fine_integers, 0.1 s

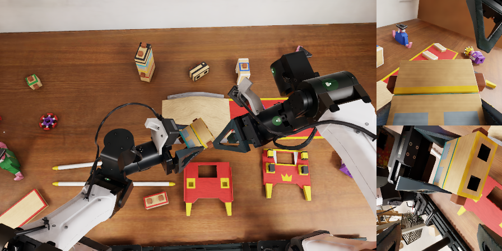R 241 -58 248, -11 75 -66, 40 -57 -72, 66. L 270 10 183, 36 -92 -16, -89 -39 24, 63. Camera 66 30 793, 36 -1 -93, -3 -100 0
24134,-5823,24762,-22256,-5242,-843,6583,26956,994,18305,16912,-8767,12102,6326

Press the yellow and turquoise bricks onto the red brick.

21406,-8876,22920,-24287,-6522,-3941,6618,29320,1220,18457,18995,-7292,10634,2272
